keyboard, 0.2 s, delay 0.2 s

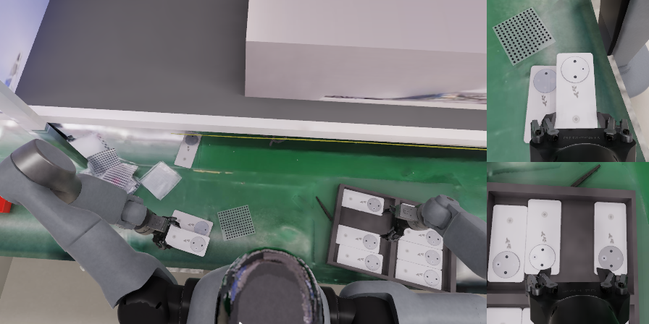R 510 1225 255, -19 98 10, 22 -6 97, 81. L -238 1238 212, 31 95 -8, -29 1 -96, 71. Camera 1279, 0 92 38, 100 -1 0

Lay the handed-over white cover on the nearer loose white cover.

R> d4 f1 s1 e1 L> a3 f1 s1 x14
